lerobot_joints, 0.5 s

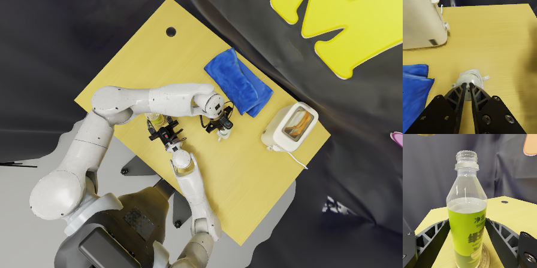R joints -73 -78 29 -97 23 12 13, 303 264 133, 25 96 -14, 96 -26 -9, 63. L joints 15 -64 -7 -73 -24 34 -62, 479 -18 112, -3 -47 -88, -100 6 0, 7. Camera 351 11 905, 4 4 -100, 66 -75 0
{"right_j1.pos": -72.8, "right_j2.pos": -77.8, "right_j3.pos": 28.9, "right_j4.pos": -96.8, "right_j5.pos": 22.7, "right_j6.pos": 12.5, "right_j7.pos": 12.5, "right_grip.pos": 76, "left_j1.pos": 15.4, "left_j2.pos": -63.9, "left_j3.pos": -6.8, "left_j4.pos": -72.8, "left_j5.pos": -24.1, "left_j6.pos": 34.2, "left_j7.pos": -61.5, "left_grip.pos": 8}

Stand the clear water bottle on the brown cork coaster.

{"right_j1.pos": -70.9, "right_j2.pos": -80.6, "right_j3.pos": 27.4, "right_j4.pos": -93.6, "right_j5.pos": 18.6, "right_j6.pos": 11.8, "right_j7.pos": 12.8, "right_grip.pos": 67, "left_j1.pos": 15.8, "left_j2.pos": -64.8, "left_j3.pos": -6.6, "left_j4.pos": -73.5, "left_j5.pos": -24.1, "left_j6.pos": 34.7, "left_j7.pos": -60.9, "left_grip.pos": 0}
